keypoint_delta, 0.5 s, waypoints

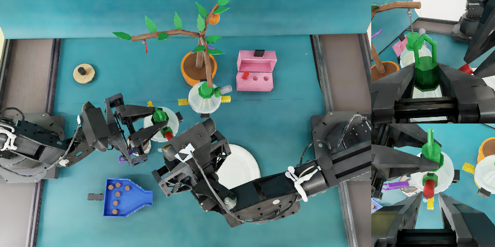R -21 559 108, -46 63 63, 83 5 55, 22. L -55 559 166, 90 13 41, 41 4 -91, 24. Camera 796, 0 97 26, 100 0 0

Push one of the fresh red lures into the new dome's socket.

R506483493500499498492501493 L476529508431497613436499558
